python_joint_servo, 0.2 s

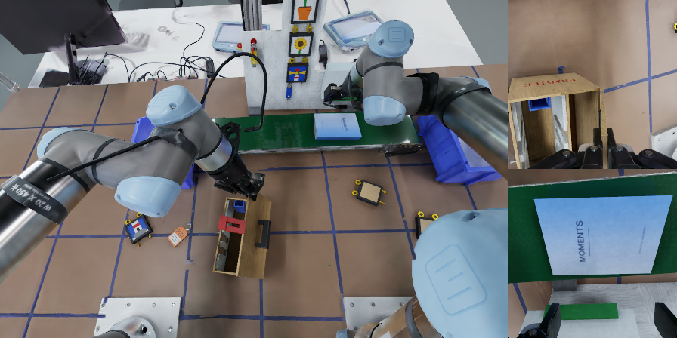R joints 86 -68 93 -134 -89 -181, 702 -290 189, 31 -1 -95, 5 100 0, 86. L joints -108 -90 -107 -76 68 -6, 369 11 248, -17 -35 -92, -14 -92 37, 6. Camera 183 -26 814, 41 5 -91, -1 -100 -6
right.servo_j([1.502, -1.187, 1.627, -2.335, -1.561, -3.165])
right.gripper.move(0.086)
left.servo_j([-1.877, -1.576, -1.868, -1.330, 1.187, -0.099])
left.gripper.move(0.006)

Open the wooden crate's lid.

right.gripper.move(0.087)
left.servo_j([-1.900, -1.586, -1.845, -1.340, 1.216, -0.126])
left.gripper.move(0.000)
